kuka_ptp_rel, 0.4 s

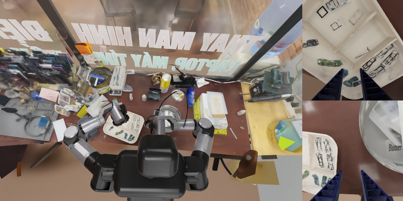R joints -63 -36 64 -123 -51 90 17, 286 -3 117, 25 17 -96, -21 -95 -22, 38. L joints -47 62 -50 -114 69 87 2, 305 211 86, 0 0 -100, 49 -87 0, 34. Camera 68 7 1322, 33 -1 -94, 2 -100 1

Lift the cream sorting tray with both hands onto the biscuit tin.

R: PTP_REL {A1 0.50, A2 4.95, A3 0.99, A4 0.12, A5 2.94, A6 0.93, A7 5.80}
R: GRIP(36.4)
L: PTP_REL {A1 3.18, A2 7.35, A3 1.53, A4 1.41, A5 3.82, A6 -7.90, A7 22.81}
L: GRIP(30.3)
